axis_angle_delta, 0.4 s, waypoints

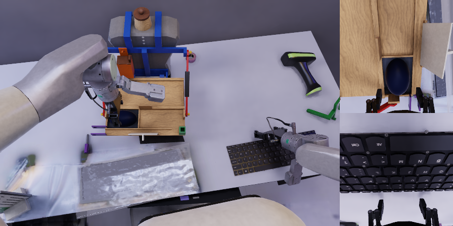R 311 -381 25, 50 -2 -86, 3 100 0, 68. L 447 123 161, 2 -1 -100, -98 21 -2, 66. Camera 124 29 848, 38 -9 -92, -22 -98 0

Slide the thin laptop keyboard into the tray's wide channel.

right position: -0.1 0.0 -0.6; rotation: -0.49 0.73 0.48 0.1; gripper: 7.0
left rotation: -0.25 -0.96 -0.10 0.1; gripper: 6.6
